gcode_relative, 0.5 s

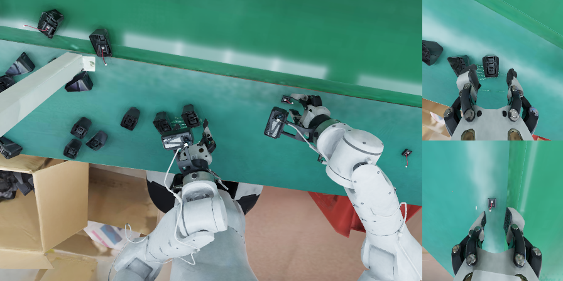R 416 -141 39, 1 26 -97, 100 -4 0, 39. L 315 118 64, 43 19 -88, 42 -91 0, 61. Camera 701 138 765, -51 -9 -85, 17 -99 1

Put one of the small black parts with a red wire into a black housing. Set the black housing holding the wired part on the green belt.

T1 G91 G1 X-5.3 Y10.3 Z-14.2 A-0.2 B-0.3 C-1.0 S33.6
T2 G91 G1 X2.3 Y4.3 Z-22.2 A0.3 B-0.2 C0.9 S59.9
